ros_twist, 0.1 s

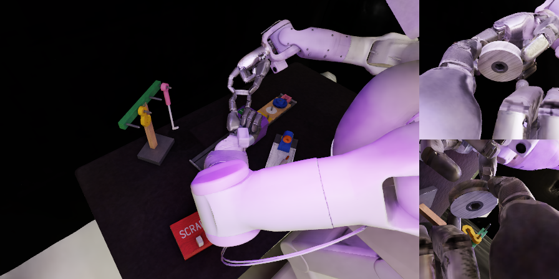R 492 32 213, -46 59 -66, -88 -35 31, 45, tips -60 -67 199, -56 -121 199, -28 -77 100, -9 -79 93, 10 -87 83. L 474 47 208, 44 -45 78, -11 -88 -45, 59, tips -58 62 199, -56 131 200, -23 75 103, -3 77 97, 16 85 87. Camera 59 525 703, 52 -42 -75, -63 -78 -1

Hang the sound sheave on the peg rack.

right_twist: {linear: {x: 0.000, y: 0.000, z: 0.000}, angular: {x: 0.00, y: 0.00, z: 0.00}}
right_gripper: {position: 0.000}
right_thumb: {thumb_x: 0.000, thumb_y: 0.000, thumb_z: 0.000}
right_index: {index_x: 0.000, index_y: 0.000, index_z: 0.000}
right_middle: {middle_x: 0.000, middle_y: 0.000, middle_z: 0.000}
right_ring: {ring_x: 0.000, ring_y: 0.000, ring_z: 0.000}
right_little: {little_x: 0.000, little_y: 0.000, little_z: 0.000}
left_twist: {linear: {x: 0.004, y: -0.005, z: 0.007}, angular: {x: 0.00, y: 0.00, z: 0.00}}
left_gripper: {position: 0.050}
left_thumb: {thumb_x: 0.014, thumb_y: 0.028, thumb_z: -0.002}
left_index: {index_x: 0.000, index_y: 0.000, index_z: 0.000}
left_middle: {middle_x: 0.000, middle_y: 0.000, middle_z: 0.000}
left_ring: {ring_x: 0.000, ring_y: 0.000, ring_z: 0.000}
left_little: {little_x: 0.000, little_y: 0.000, little_z: 0.000}
